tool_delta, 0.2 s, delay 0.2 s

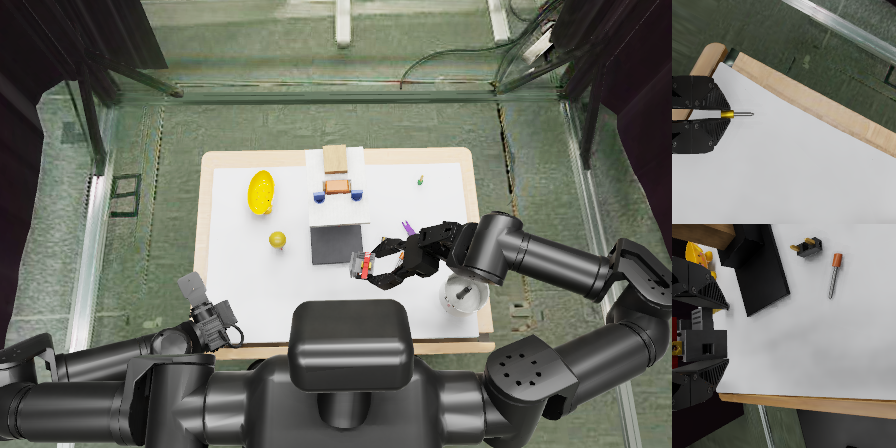R 98 1157 305, -63 78 3, -18 -12 -98, 59. L -276 1271 197, -13 98 12, 88 5 47, 9. Camera 1334, 1 94 34, 100 -1 0

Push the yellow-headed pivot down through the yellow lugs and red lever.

R500497503487503484487 L504552462500502524491
